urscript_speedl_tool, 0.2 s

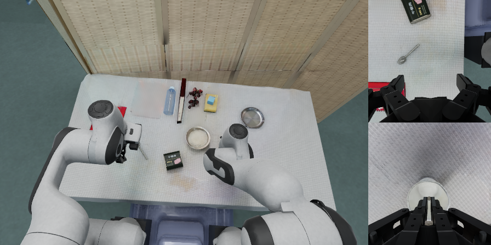R 211 1065 301, 0 100 -1, -75 -1 -67, 6. L -221 868 276, 0 100 -3, -10 -3 -99, 85. Camera 1162, 2 91 42, 100 -2 0

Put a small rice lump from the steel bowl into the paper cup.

speedl(in_tool([0.001, 0.002, 0.036, 0.00, 0.00, 0.00]), a=5) # right
rq_move(255) # right
speedl(in_tool([0.000, 0.000, 0.000, 0.00, 0.00, 0.00]), a=5) # left
rq_move(0) # left
